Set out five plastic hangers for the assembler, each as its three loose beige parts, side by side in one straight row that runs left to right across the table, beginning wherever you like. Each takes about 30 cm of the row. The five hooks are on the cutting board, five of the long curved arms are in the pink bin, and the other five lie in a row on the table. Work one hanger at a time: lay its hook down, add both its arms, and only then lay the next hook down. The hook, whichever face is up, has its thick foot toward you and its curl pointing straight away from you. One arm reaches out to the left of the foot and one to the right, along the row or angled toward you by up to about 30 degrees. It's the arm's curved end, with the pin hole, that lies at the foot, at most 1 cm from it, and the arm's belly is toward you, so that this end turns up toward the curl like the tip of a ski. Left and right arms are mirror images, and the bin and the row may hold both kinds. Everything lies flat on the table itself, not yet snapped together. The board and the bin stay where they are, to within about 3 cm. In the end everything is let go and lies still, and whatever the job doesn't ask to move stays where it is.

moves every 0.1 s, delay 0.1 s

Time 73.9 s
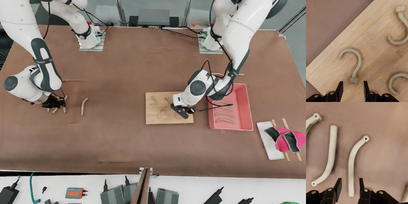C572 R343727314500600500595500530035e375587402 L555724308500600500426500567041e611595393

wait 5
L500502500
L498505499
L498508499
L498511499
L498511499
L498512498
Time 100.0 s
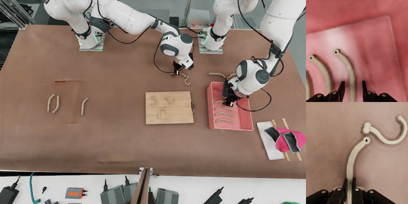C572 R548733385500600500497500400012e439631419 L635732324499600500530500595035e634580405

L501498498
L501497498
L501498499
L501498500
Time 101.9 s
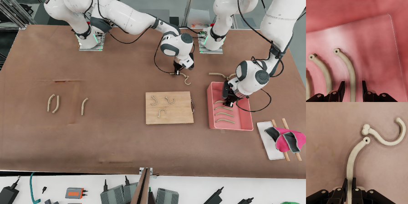C572 R549732385500600500497500400012e439631419 L635732323499600500530500595035e634580405

hold
hold
hold
hold
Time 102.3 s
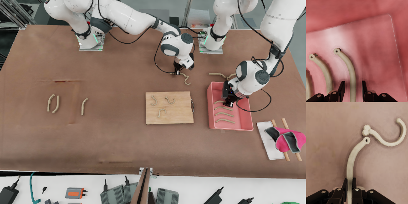C572 R549732385500600501497501400012e439632419 L635732323499600500530500595035e634580405

hold
R499500500499499500530 L500499500500500500465
R499500500499499500530 L500500501500500500465
R499499500500500500530 L500500501500500500467
R499498500500500500520 L500500501500500500484
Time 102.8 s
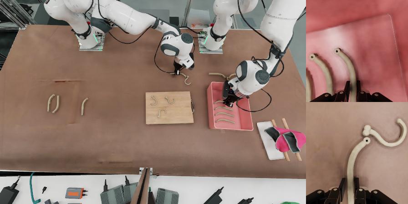C572 R549732385500600501497501400028e439632419 L635731323499600500530500595014e634580405

R499495500500500500508 L500497501500500500489
R499492500 L500495501500500500489
R497486496500501500500 L499488502500500500489
R496481493500503500500 L498482503
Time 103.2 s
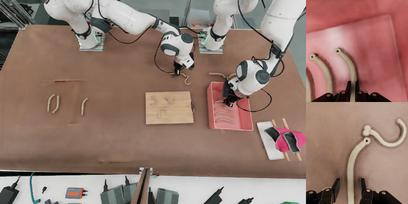C572 R550732385500600501497501400041e439632419 L635731323500600500530500595011e634580405

R491475485500506499500 L495473508500499500490
R486471477500509499500 L492466512
R480474468500513499500 L488460518500498500490
R474479463500516499500 L485457524500497500490
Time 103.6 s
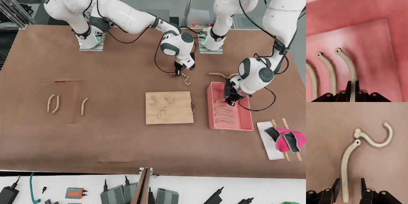C572 R550727380502600500494500400041e438630418 L635724324500600501529499596011e633576410

R470487462500518499500 L483456527500497501490
R469493463500519498500 L483457528500497501490
R471496464500519497500 L482459530500497501490
R473497465499519497500 L480461530500496502490
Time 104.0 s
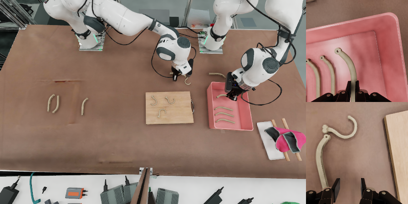C572 R544724367504600499478500402041e434627414 L631711329502600502527498596011e631570422

R473496465499519497500 L476472535499495502490
R474495465499519497500 L472481539499495502490
R474495465499519497500 L469491544500494502490
R474495464499519497500 L468497546500494503490
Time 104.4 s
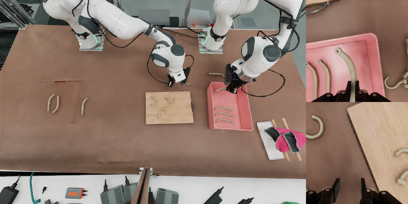C572 R538724354506600497462500408041e431625410 L626702338503600502523497597011e629566434

R474496464498519497500 L468499546500494503490
R475496464498519496500 L469499545499494503490
R476496467498518496500 L469499544499494502490
R477496470499517497500 L469499543499493502490
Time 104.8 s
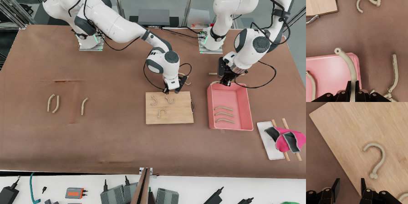C572 R532724342508599494447499415041e428625406 L618702350502600504517496598011e627564444

R480496477499514498500 L470505542499494502490
R483496481499512498500 L472510540499494502490
R489495490499509498500 L475519537498494502490
R493495497500506498500 L476526532497495502490
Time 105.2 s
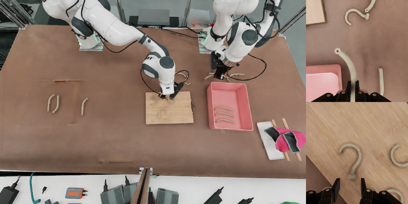C572 R527724333509599492437499422041e426625404 L610704363502600506512494599011e626564452

R496495501500504498500 L477531528497495502490
R496495503500504499500 L477534527497495503490
R496495502500503499500 L477535525498495503490
R496495503500503499500 L477537524499495503490
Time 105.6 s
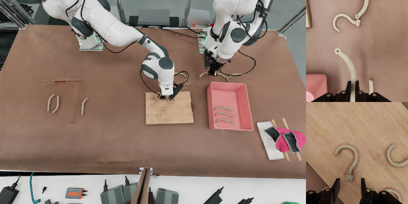C572 R527724332510599491435500424041e426625404 L605712372503600505507495600011e625564453

R495497503 L481530516499496503490
R493501505 L481529513500497503490
R492505507 L482527511500497503490
R494507507 L483525510499497503490
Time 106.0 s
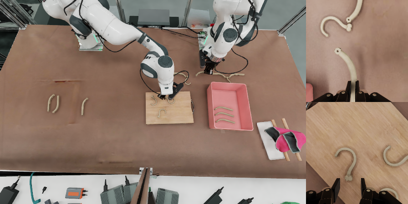C572 R527721331511599490433500426041e425623404 L602719379503600505504495600011e624564450

R497506505 L484524509499497503490
R500504503 L486522507499498503490
R502501501 L487520505
R503499499 L489517503
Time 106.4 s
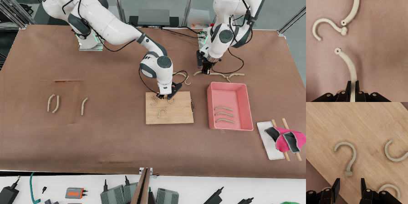C572 R525723333510599491433500426041e424621404 L599723382502600505502495600011e623564445

R503499499 L490516502
R503499499 L491516502499499502490
R502499499 L491515502
R502499498 L492515502
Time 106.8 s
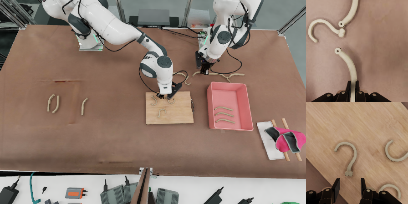C572 R526723333510599491433500425041e424621404 L598726383501600505501495600011e622565442

R501499498 L492514501
R501500498 L493512500
R501500498 L493510500
R501500498 L494508499
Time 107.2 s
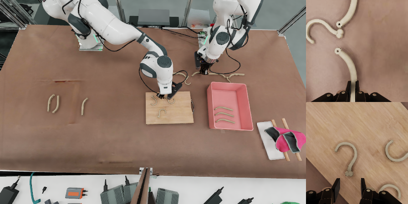C572 R526723333510599491433500425041e424621404 L597728384502600505500495600011e622565439

L494507498
L494507498
L494507498
R501502500 L495507499
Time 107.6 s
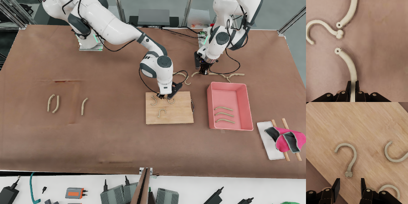C572 R526722333510599491433500426041e424621404 L597728383501600505500495600011e621566438

R500502500 L498506500
R500502500 L500503499
R500502500 L501501499
R500502500 L501499498
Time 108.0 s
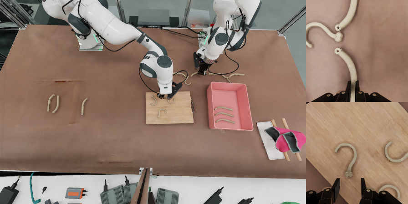C572 R526722333510599491433500426041e424621404 L596730384500600504500496600011e621566436

R500502500 L500498498
L500498498
L500498498
L500498498
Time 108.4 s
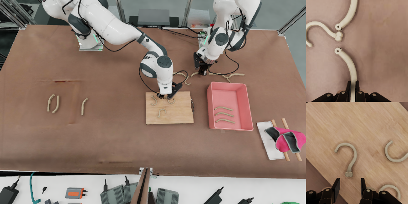C572 R526723333510599491433500426041e424621404 L596730384500600504500496600011e621566435

L500498498
L500498498
L500498499
L500498499
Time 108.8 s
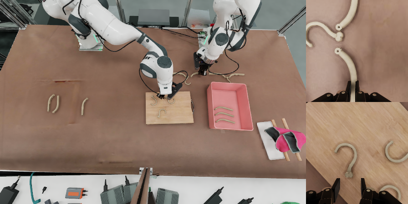C572 R526723333510599491433500426041e424622404 L596730383499600504500496600011e621566435

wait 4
R504503499500501500500 L498499501
R508506498 L497499502
R509507497500502500500 L496499502
R509509497 L495500503
R508510498 L495501503
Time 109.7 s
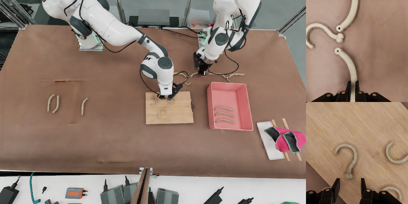C572 R527724332510599492433501426041e425624403 L595730383499600504501496600011e621566435

R507507499 L495501502
R505506500 L496503502
R504506500 L496504502
R503506500 L496504502
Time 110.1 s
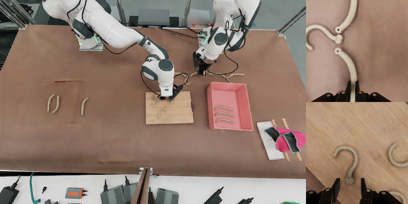C572 R528727332510599492432501426041e426628403 L595730383500600504502496600011e621566435

R503506500 L496504502
R503505500 L496504502
R503504500 L497504502
R503502500 L497504502
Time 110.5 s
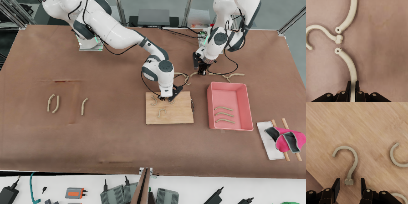C572 R528728332510599492432501427041e426629403 L595730383500600503501497600011e621566435

R503501500 L497504502
R503500500 L497504502
R504500500 L497503501
R504500500 L498502500
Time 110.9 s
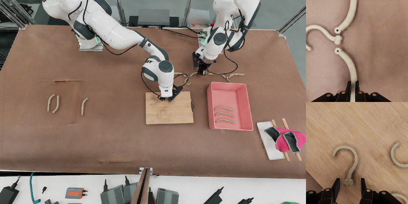C572 R528729332510599493432501427041e427629403 L594731384500600504501496600011e621566435

R503500499
R501500498 L500500498
R500500498 L500499498
hold
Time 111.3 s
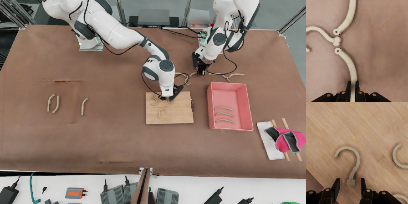C572 R529729332510599492433501426041e427629404 L594731384500600504501496600011e621567434

hold
hold
hold
hold
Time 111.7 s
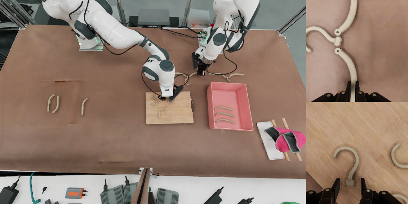C572 R529729332510599491432500427041e427630404 L594731384500600504500496600011e621567434

hold
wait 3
R500501501500500500460 L501500500500500499530
R500501501500500500460 L501500500500500499530
R500501501500500500460 L501499500500500500530
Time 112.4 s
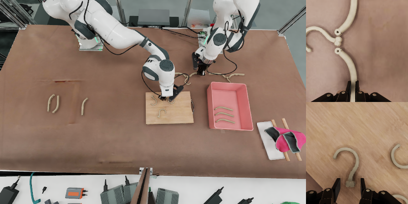C572 R529729332510599491432500427033e427630404 L594731384500600504501496600017e621567434

R499501500500500500475 L501497500500500500518
R499498500500500500483 L500494501500500500505
R499495500500500500483 L500492501
R496490504500503500483 L502486497
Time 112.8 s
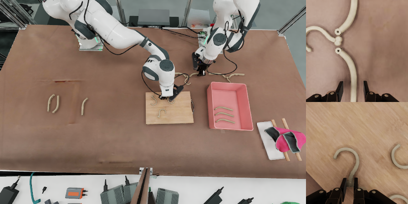C572 R529729332510599491432500427017e427629404 L594731384500600504500496600041e621567434

R493484508500505500490 L505480494
R486482518500510501490 L510471488500503499500
R477480528500514502490 L514463482499504499500
R467482538501519502490 L518458477499504499494
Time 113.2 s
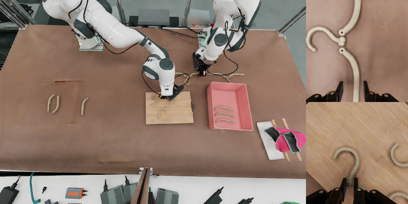C572 R530727333511599490427501432017e427627405 L594729382499600505500495600041e621566436

R460485543501521503490 L519455475498504500494
R454488547501522503490 L520455475498504500495
R452490548501523503490 L520456476499504500500
R451490549501523502490 L520457476499504500500
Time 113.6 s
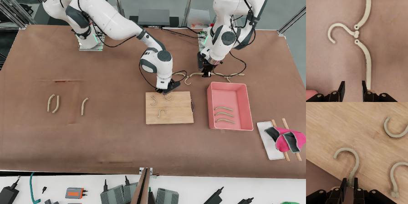C572 R524725342509599488414501449017e424614408 L598718373500600504503496600035e623564445

R452490549501524502490 L520458476500504500500
R453490549501524502490 L522461473500505500500
R454490549501524501490 L523464471500505500500
R455490548501524501490 L526473468499506500500
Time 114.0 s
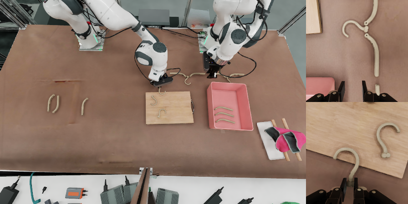C572 R515725353504599486404500472017e422602414 L603708365500600503506497600035e625564450

R456490548501523500490 L529482465499506500500
R457491548501523500490 L530489464500507499500
R457493548501523500490 L530496463501507499500
R460498545501522500490 L528501460502507499500
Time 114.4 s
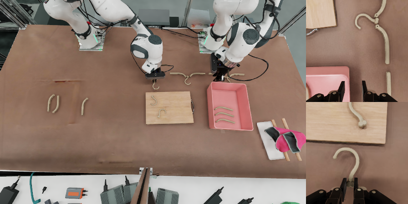C572 R506725365501599485400500496017e419593421 L610702355499600500510500599035e627564449

R464503541501519500490 L527505458502507499500
R470507533501515500490 L526511458503507499500
R476509526502511500490 L526514458503507500500
R482508519501507500490 L524521460502506500500
